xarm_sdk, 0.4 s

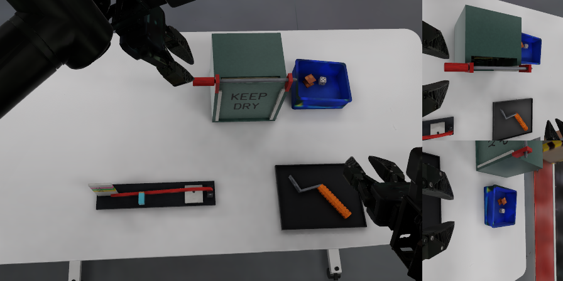R 419 -316 154, 76 2 -64, 2 -100 0, 34. L 576 22 232, 1 -51 -86, -100 -3 1, 34. Camera 174 11 858, 38 -4 -92, -2 -100 4
right.set_servo_cartesian([419.0, -316.5, 154.0, -179.6, -49.8, 0.8])
right.set_gripper_position(302)
left.set_servo_cartesian([576.3, 22.0, 232.0, 179.7, -30.7, -88.2])
left.set_gripper_position(302)

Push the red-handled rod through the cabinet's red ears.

right.set_servo_cartesian([419.1, -316.5, 154.0, -179.6, -49.8, 0.9])
left.set_servo_cartesian([557.9, 64.2, 241.2, 179.9, -30.8, -88.2])
left.set_gripper_position(306)
